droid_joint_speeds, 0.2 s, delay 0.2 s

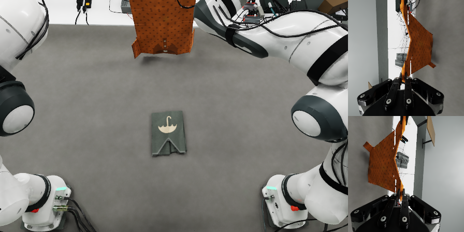R joints 43 28 -13 -72 -24 144 -47, 742 -81 503, 77 13 -63, 63 4 77, 11. L joints -40 24 12 -70 17 130 50, 734 145 501, 64 -4 -77, -77 -5 -64, 12. Camera -49 4 1023, 39 -3 -92, -1 -100 3

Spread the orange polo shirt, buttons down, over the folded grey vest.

[-0.06, 0.00, 0.08, 0.01, -0.05, -0.01, 0.02, 1.00, 0.00, 0.00, 0.00, 0.00, 0.00, 0.00, 0.00, 1.00]
